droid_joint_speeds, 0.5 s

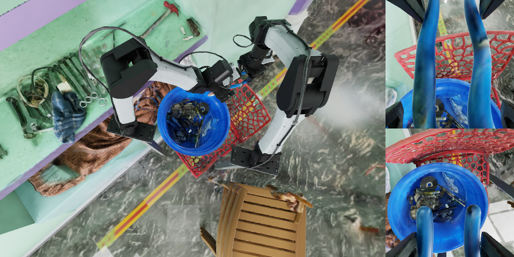R joints 19 115 91 -67 0 66, 354 -157 474, -2 0 -100, -73 -68 2, 57. L joints -54 106 57 3 -5 -3, 290 -84 454, 49 -50 -72, -73 -68 -3, 92. Camera -121 -15 1136, 25 4 -97, 25 -97 2

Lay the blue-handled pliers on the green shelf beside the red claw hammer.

[0.00, 0.00, 0.00, 0.00, 0.00, 0.00, 0.84, 0.00, 0.00, 0.02, -0.02, 0.01, 0.00, 0.06]
